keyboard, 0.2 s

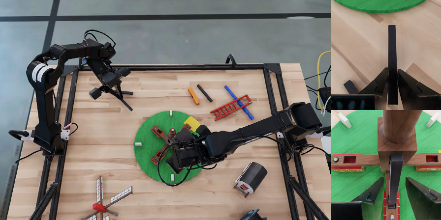R 54 921 272, -39 83 39, 70 -1 71, 23. L -199 973 505, 48 71 -51, -73 0 -68, 9. Camera 1022, 0 91 41, 100 1 0

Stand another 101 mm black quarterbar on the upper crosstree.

R> d23 r21 w5 k2 e1 l1 L> x9
